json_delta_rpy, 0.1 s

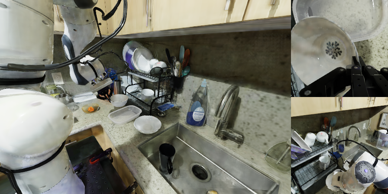R 382 401 130, 37 -9 -93, -90 21 -38, 4. Camera 56 -327 507, 63 66 -41, 73 -68 2

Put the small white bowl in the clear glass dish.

{"arm": {"position": {"x": 1.7, "y": -13.5, "z": -1.1}, "rotation": {"roll": 0.1, "pitch": 0.0, "yaw": -1.7}, "grip": 0.00}}
